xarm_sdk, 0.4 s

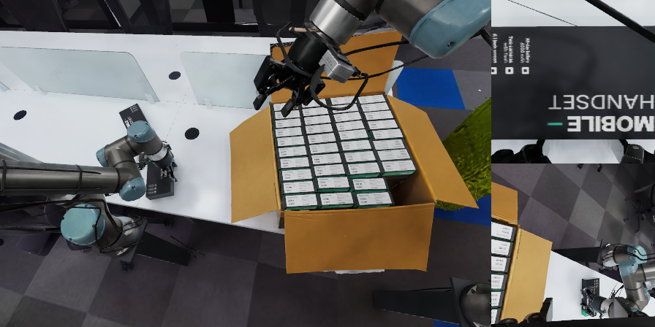R 278 68 505, -28 50 -82, -32 76 57, 71. L 300 500 20, 0 0 -100, 93 36 0, 71. Camera -62 20 879, 46 18 -87, 19 -98 -10
right.set_servo_cartesian([277.8, 67.8, 504.6, 145.2, -2.7, -155.1])
right.set_gripper_position(685)
left.set_servo_cartesian([300.1, 499.9, 19.7, 179.9, 0.0, 110.9])
left.set_gripper_position(694)

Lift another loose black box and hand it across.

right.set_servo_cartesian([277.8, 67.7, 504.8, 145.2, -2.7, -155.1])
right.set_gripper_position(693)
left.set_servo_cartesian([288.0, 530.6, 19.7, 179.9, 0.0, 110.9])
left.set_gripper_position(697)
